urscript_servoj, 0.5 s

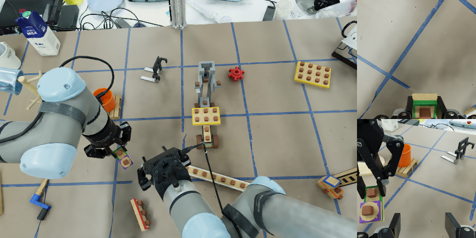R joints 132 -76 136 -203 -100 10, 357 76 174, 69 41 -60, 48 -88 -5, 60. L joints -94 -86 -121 -69 85 -39, 379 188 151, -12 -8 -99, 58 -82 0, 31. Camera 177 -20 802, 42 4 -91, -2 -100 -5
servoj([2.3120, -1.3333, 2.3780, -3.5370, -1.7441, 0.1719]) # right
rq_move(82) # right
servoj([-1.6438, -1.5084, -2.1087, -1.1959, 1.4782, -0.6810]) # left
rq_move(164) # left

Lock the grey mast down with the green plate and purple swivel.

servoj([2.3292, -1.3451, 2.3860, -3.5309, -1.7391, 0.1698]) # right
rq_move(254) # left
